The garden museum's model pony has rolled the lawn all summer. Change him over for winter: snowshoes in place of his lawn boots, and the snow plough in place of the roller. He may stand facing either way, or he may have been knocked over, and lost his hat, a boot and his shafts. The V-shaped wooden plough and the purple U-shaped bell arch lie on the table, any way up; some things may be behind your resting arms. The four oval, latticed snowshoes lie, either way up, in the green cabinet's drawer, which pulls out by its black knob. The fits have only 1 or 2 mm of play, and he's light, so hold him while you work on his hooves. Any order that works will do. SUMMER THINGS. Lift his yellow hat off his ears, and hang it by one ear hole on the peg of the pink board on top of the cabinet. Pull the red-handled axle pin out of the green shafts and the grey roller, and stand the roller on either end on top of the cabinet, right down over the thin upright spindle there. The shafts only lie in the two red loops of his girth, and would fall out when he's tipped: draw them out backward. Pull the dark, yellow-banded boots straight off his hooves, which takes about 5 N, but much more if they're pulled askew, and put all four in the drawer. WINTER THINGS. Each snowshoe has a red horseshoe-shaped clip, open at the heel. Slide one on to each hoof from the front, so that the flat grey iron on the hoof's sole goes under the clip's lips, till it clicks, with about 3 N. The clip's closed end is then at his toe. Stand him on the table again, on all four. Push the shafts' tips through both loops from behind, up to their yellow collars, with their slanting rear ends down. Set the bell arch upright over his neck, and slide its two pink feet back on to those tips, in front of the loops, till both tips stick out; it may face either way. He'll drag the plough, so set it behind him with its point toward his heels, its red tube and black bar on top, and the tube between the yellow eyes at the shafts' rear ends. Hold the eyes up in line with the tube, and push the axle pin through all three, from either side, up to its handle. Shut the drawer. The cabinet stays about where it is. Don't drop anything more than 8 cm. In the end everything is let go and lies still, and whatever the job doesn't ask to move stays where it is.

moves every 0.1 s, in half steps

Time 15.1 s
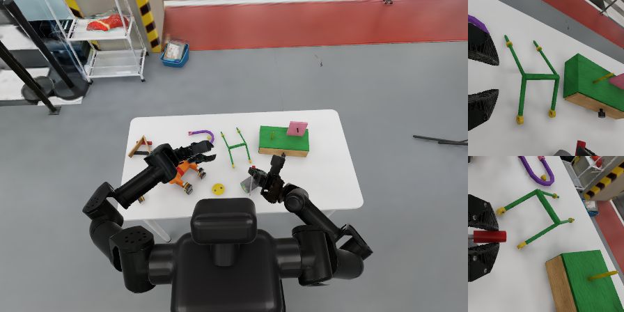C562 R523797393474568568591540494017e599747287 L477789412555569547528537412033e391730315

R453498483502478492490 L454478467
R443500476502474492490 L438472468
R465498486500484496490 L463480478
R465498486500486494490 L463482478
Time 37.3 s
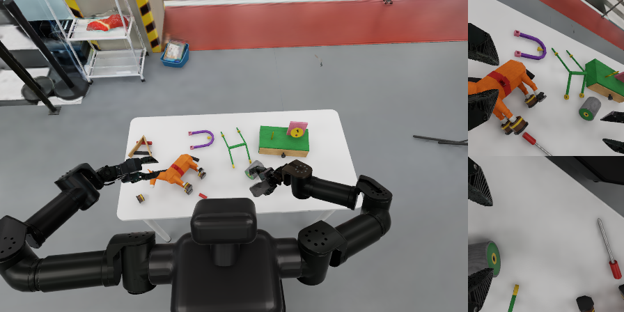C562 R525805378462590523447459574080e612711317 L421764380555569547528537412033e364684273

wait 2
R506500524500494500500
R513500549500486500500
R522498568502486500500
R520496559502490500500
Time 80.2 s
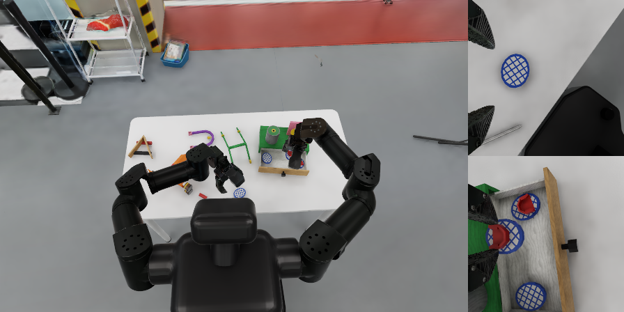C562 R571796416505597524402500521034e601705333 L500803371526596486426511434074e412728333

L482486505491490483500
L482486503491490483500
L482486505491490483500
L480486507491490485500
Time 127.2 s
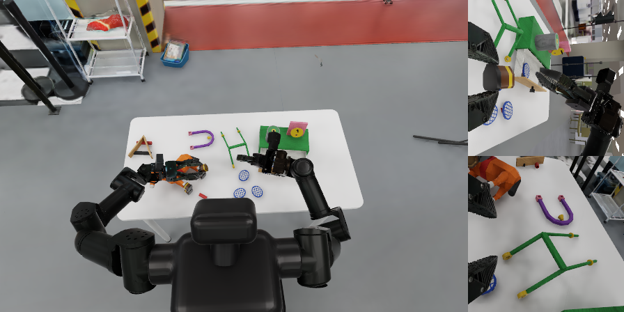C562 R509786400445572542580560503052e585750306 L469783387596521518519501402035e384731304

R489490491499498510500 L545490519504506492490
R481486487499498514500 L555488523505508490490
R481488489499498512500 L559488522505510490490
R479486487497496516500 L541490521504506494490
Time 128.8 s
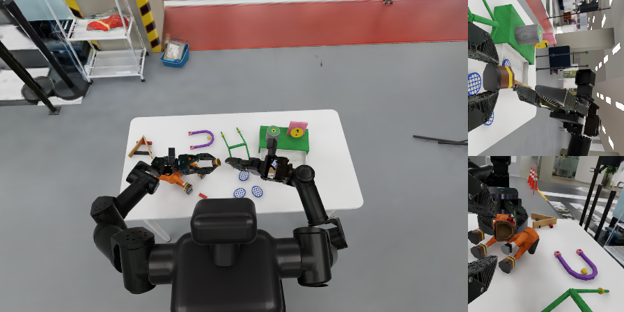C562 R492775390417545533549587505052e582754300 L482780392598513512511504401035e395737312

R490494493499500508500
R488490493499498510500
R492494496
R498496500
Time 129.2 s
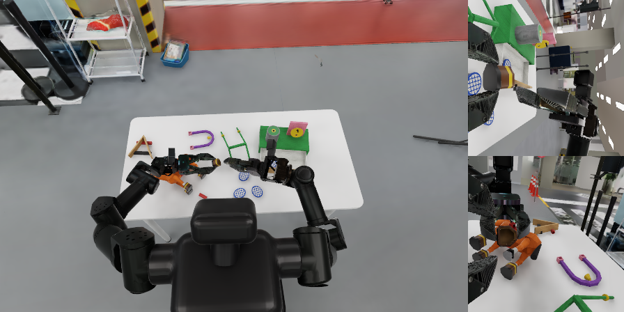C562 R491774388415541532545589506052e582755300 L482781392598513512511504401035e395737311

hold
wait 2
R488506503
R476512506
R469514508
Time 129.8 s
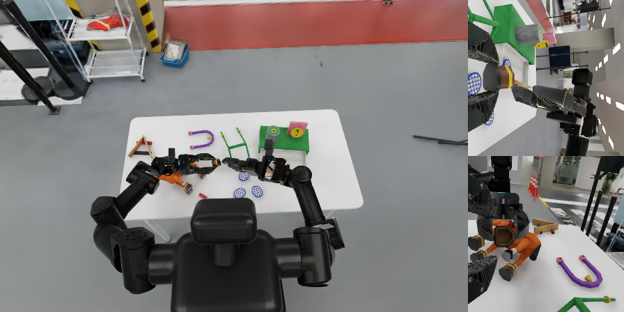C562 R488775389415541532545589506052e580755300 L482781392598513512511504401035e395737311

R471512508
R476512506
R484508503
R488506503
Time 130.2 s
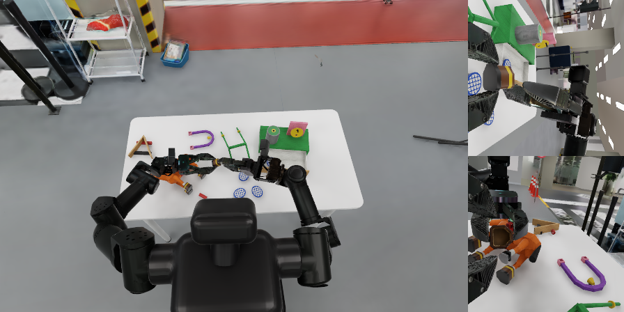C562 R484777390414541532545589506052e577756302 L482781392598513512511504401035e395737311

R488506505
R486508505
R486506505
R488506505
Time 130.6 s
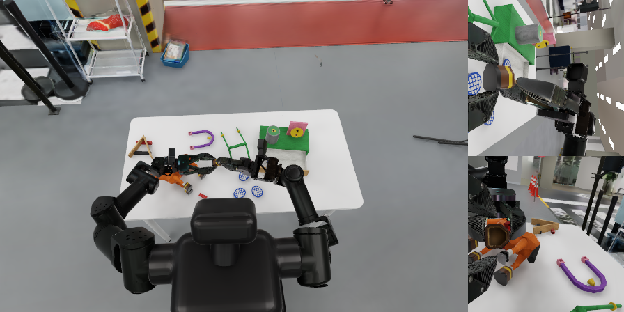C562 R481778392414541532545589506052e575756303 L482781392598513512511504401035e395737311

R490504503
R494504502e508496502
Re510496501
R500502498500500498460
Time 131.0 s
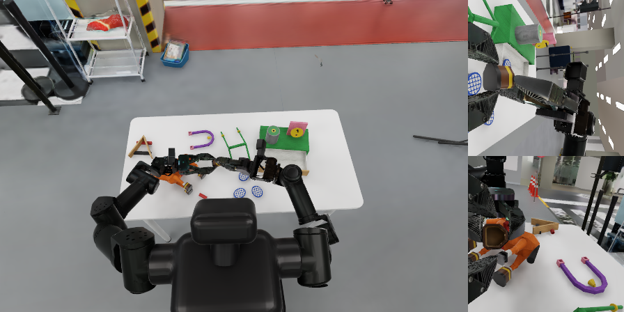C562 R480779392415541532545589506049e576756304 L482781392598513512511504401035e395737311

R500500498502500498460
R500500500500500498460
R500500500500500500468
R500500500500500500468
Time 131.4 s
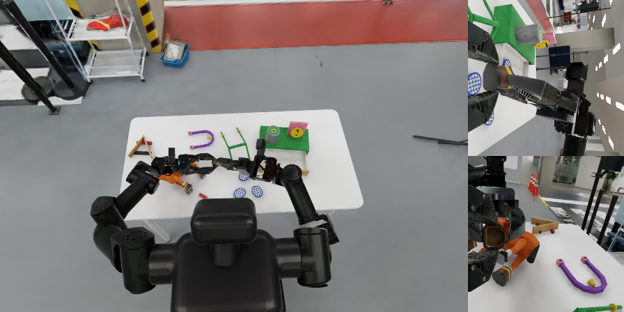C562 R480779392415541532545589506033e576756304 L482780392598513512511504401035e395737311

R500500500500500500468
hold
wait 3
L500500500500500500514
L500500500500500500514
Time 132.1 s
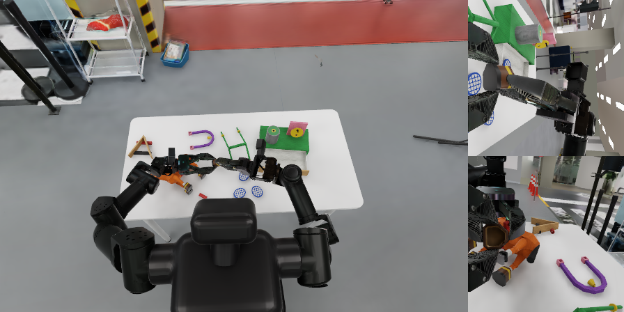C562 R480779392415541532545589506033e576756304 L482780392598513512511504401038e395737311

L500500500500500500512
L500500500500500500506
hold
hold
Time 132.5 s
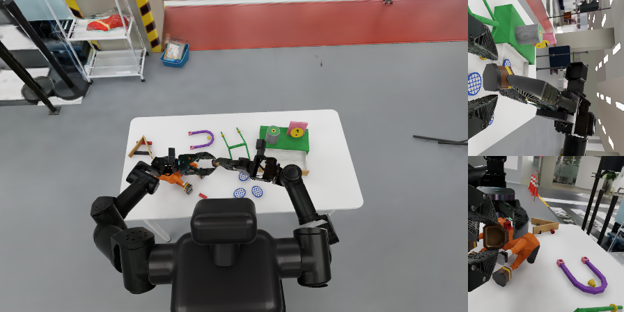C562 R480779392415541532545589506033e576756304 L482781392598513512511504401047e394737311

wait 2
L484496499
L472494496
L468494498
L476492498
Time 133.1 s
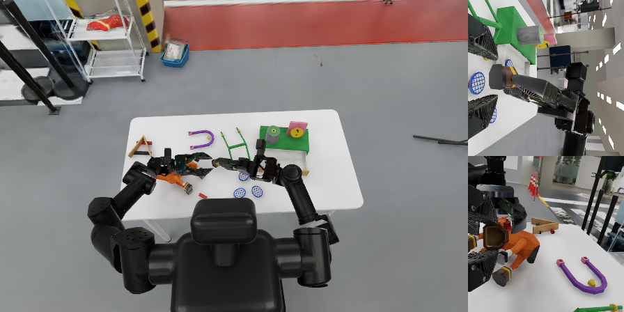C562 R480779392415541532545589506033e576756304 L478780391598513512511503401047e393736310

L480492499
L482492499
L484494499
L484494499
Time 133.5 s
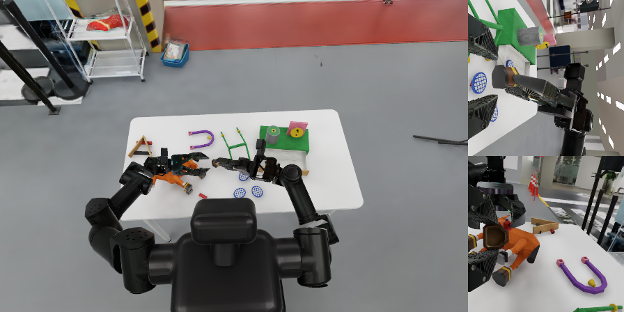C562 R480779392415541532545589506033e576756304 L475779391598513511511503401047e391736310

L484494499
L484494501
L492496501
L498496502
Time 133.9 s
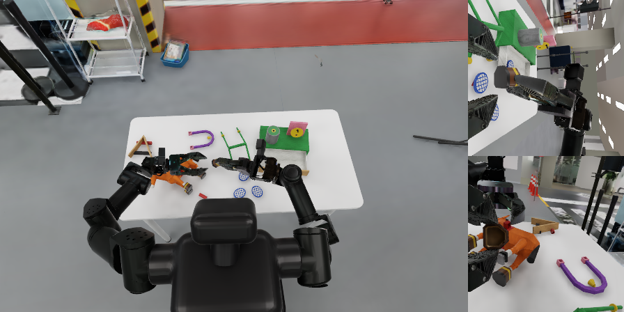C562 R480779392415541532545589506033e576756304 L472778391598513512511504401047e390735309

L498498502
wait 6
R524506504501502492490 L490504501498494506540
R550510507501504484490 L482510503493490512540
R567510512501504482490 L474514498491488515539
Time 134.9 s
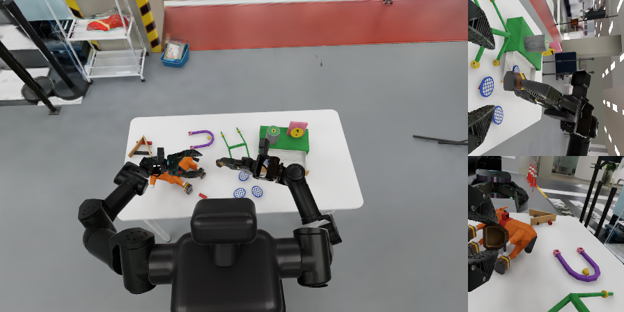C562 R487781393419548533552585505033e579754304 L469780392597519517517501401079e387732307

R569514512499504480490 L476514498491486517522
R567512512499504480490 L478510499491488517510
R565510512501502480490 L478510499491488517500
R569512512501502478490 L478512501493488518500
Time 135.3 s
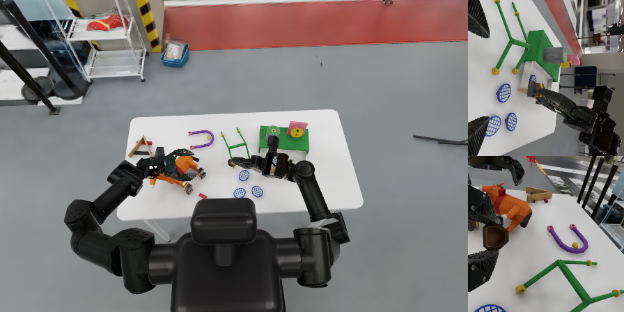C562 R501784395428559535564576503033e585751305 L464782393592532525527498404095e380726303

R573512515499504478490 L476512500491488517500
R546506509499502486490 L486506499493492512500
R546506509501502486490 L484506499495490512500
R560512510499504482490 L478512501493488514500
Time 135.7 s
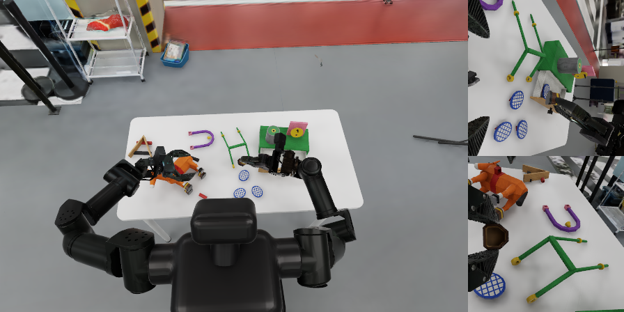C562 R512786397437568536574568502033e589748306 L460785393586542531535496407095e376722300

R573514513499504478490 L474512500491486517500
R546508509501502486490 L484506501493492512500
R546508509501502486490 L486504499495492512500
R560514510499504482490 L478512501493488516500
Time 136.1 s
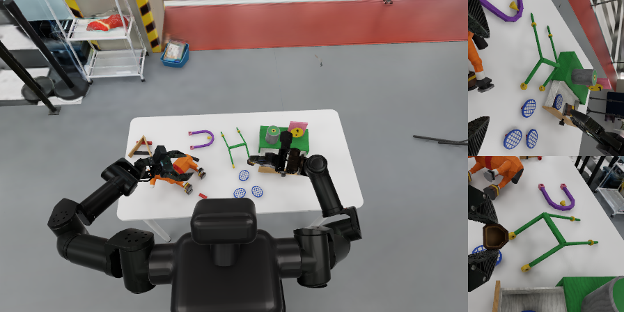C562 R524788400446575538581558500033e593745307 L455787394578551535544495410095e374718299

R573514513499504478490 L474512500491486517500
R546510507499502486490 L486506501493492510500
R546510507499502486490 L486506501495492512500
R560516508499502482490 L476512502493486516500
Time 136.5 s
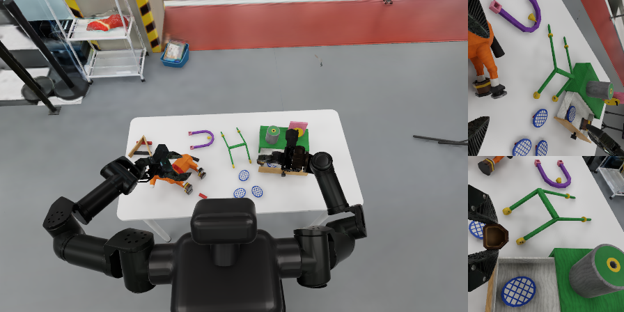C562 R536791401457582539588548498033e597742308 L451790395570561538552495415095e373715298

R575516513499504478490 L474508502491486517500
R548510509499502486490 L484504501493492512500
R544510507501502486490 L486500505495492512500
R558514508499502480490 L476510504493486516500
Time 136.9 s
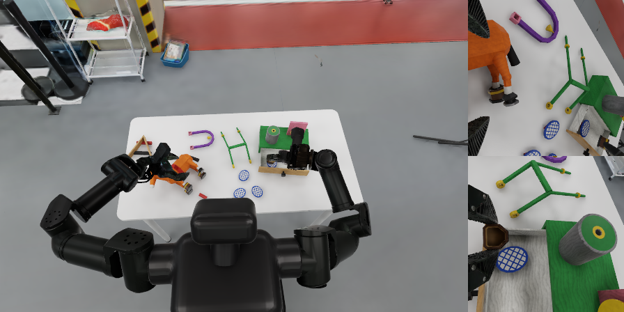C562 R547793404468586539593536496033e599739309 L446792395560570540559495420095e372713299

R571516511499504478490 L476508506493486518500
R546508509499502486490 L488504503495492510500
R546510507499502486490 L488504503495492510500
R558514510499502482490 L478514503493488516500
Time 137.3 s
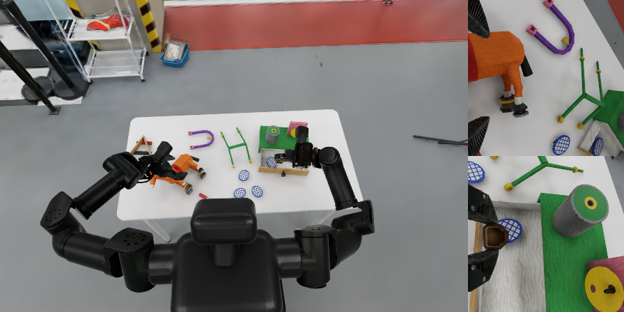C562 R559795406480590540597524494033e601736310 L441795395549577541566497425095e373713301

R573516511499504478490 L480512505493486518500
R546510507499504486490 L490506503495492512500
R544514507499502486490 L486510501495490512500
R558524508499502482490 L476518502491484517500
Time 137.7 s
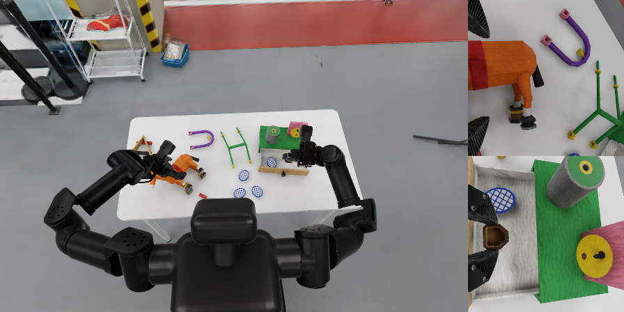C562 R571798408493591540599511491033e602734311 L437798395537583541573501432095e375714304

R556522508499502484490 L480518501491486517500
R536530504499502490490 L484514505493486516500e521520523
R526536504499502492490 L480516503493486516500e521522519
R518536499498502494490 L486516501493490512500
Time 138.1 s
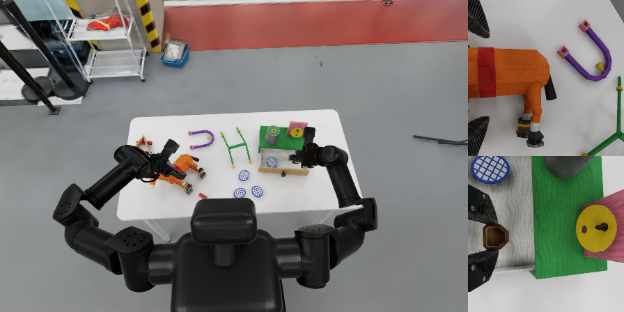C562 R579804409501592540599503490033e602733312 L434801396524589539579506439095e378717308

R506532498 L488510501496494508500
R498530498 L490506501498496506500
R496528496 L492502503500496506500
R496522496 L494502502
